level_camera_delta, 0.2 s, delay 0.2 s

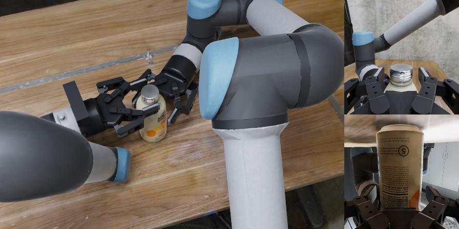R -46 820 477, -48 -1 -88, 88 0 -48, 85. L -54 744 475, 91 0 42, 42 -1 -91, 59. Camera 916, 0 87 50, 100 0 0

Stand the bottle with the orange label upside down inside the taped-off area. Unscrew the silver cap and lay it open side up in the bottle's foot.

R499497499501500500455 L501500501501500500455
